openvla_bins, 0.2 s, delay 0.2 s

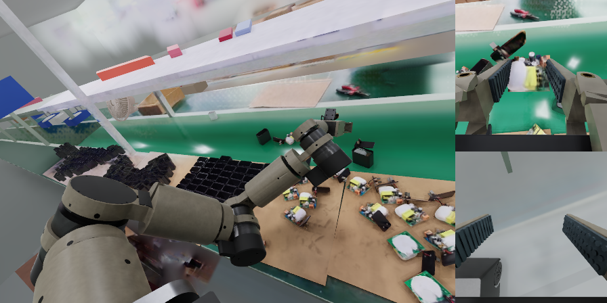R 718 623 160, 68 39 62, 57 26 -78, 76. L 359 -84 713, 62 -12 78, 79 14 -60, 41. Base. Head 55 50. Camera 619, -39 -72 -57

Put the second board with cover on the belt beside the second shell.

128 128 128 128 128 128 255 134 133 156 121 128 126 0 128 128 128 128 128
